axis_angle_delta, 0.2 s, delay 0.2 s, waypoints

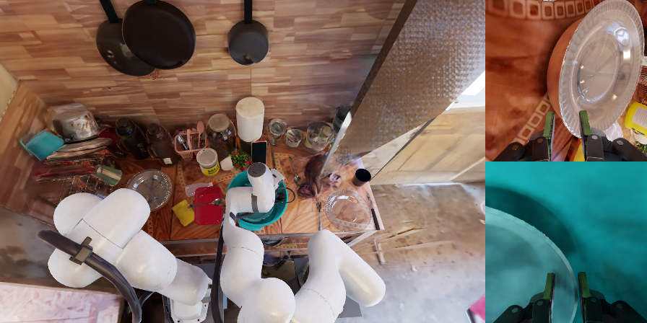R 326 -108 64, -2 -24 -97, -9 -97 24, 30. L 312 540 87, 58 -25 -78, 71 -32 63, 32. Camera -91 28 1210, 49 0 -87, -5 -100 -2

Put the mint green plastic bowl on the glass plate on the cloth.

right rotation: -0.84 0.22 -0.50 0.5
left position: -0.4 0.2 3.4; rotation: -0.51 -0.86 -0.02 3.5; gripper: 3.2
